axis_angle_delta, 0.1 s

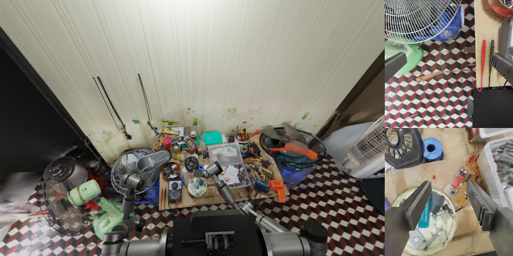R 473 -30 153, 44 -8 -89, -15 -99 1, 38. L 392 399 193, 28 1 -96, -1 -100 -2, 92. Camera -68 65 1294, 65 -1 -76, -4 -100 -2

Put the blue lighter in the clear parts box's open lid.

right position: -0.8 2.9 -3.7; rotation: 0.37 0.93 0.06 0.8; gripper: 3.7
left position: -0.2 0.1 -0.1; rotation: 0.23 0.28 0.93 0.1
